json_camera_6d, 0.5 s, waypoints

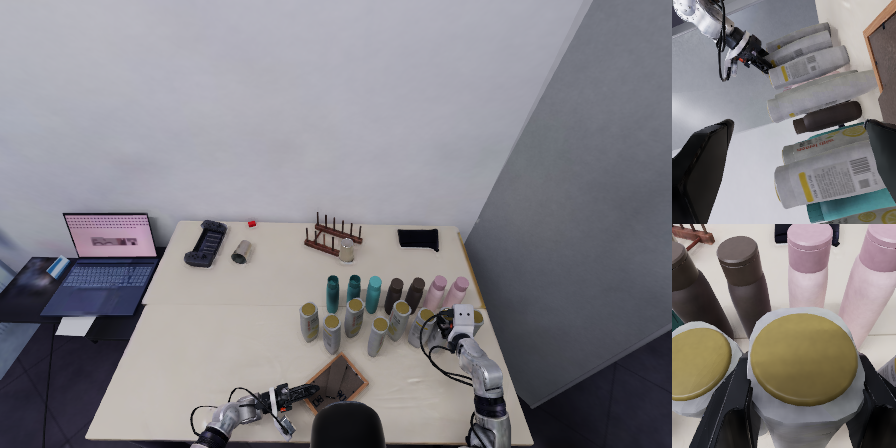R 315 266 907, -4 -30 95, 100 3 5, 36. L -57 425 817, 96 -18 22, -13 43 89, 75. Camera 1009, 2 -69 -72
{"right": {"position": [0.315, 0.266, 0.907], "rotation": [0.048, -0.952, -0.302, 0.998, 0.033, 0.055], "gripper": 0.036}, "left": {"position": [-0.057, 0.425, 0.817], "rotation": [0.257, 0.884, -0.390, -0.125, 0.431, 0.894], "gripper": 0.075}}

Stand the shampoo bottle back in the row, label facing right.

{"right": {"position": [0.332, 0.254, 0.908], "rotation": [0.058, -0.940, -0.336, 0.997, 0.071, -0.027], "gripper": 0.015}, "left": {"position": [-0.057, 0.425, 0.818], "rotation": [0.257, 0.884, -0.390, -0.124, 0.431, 0.894], "gripper": 0.076}}
